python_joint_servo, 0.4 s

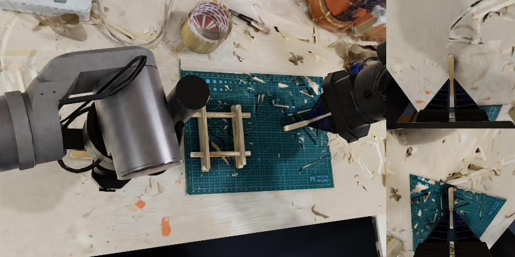R joints -35 -57 42 -99 -62 79 23, 322 -267 25, 0 0 -100, -96 -29 0, 9. L joints -44 46 -64 -116 50 84 -73, 248 118 22, 0 0 -100, 100 -5 0, 10. Camera 142 212 703, 21 -32 -92, -3 -94 33
right.servo_j([-0.613, -0.998, 0.729, -1.721, -1.084, 1.375, 0.402])
right.gripper.move(0.009)
left.servo_j([-0.767, 0.807, -1.116, -2.026, 0.880, 1.463, -1.275])
left.gripper.move(0.010)

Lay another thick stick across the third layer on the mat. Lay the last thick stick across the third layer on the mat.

right.servo_j([-0.630, -1.038, 0.699, -1.786, -1.126, 1.423, 0.428])
right.gripper.move(0.000)
left.servo_j([-0.785, 0.831, -1.067, -2.097, 0.923, 1.528, -1.296])
left.gripper.move(0.000)
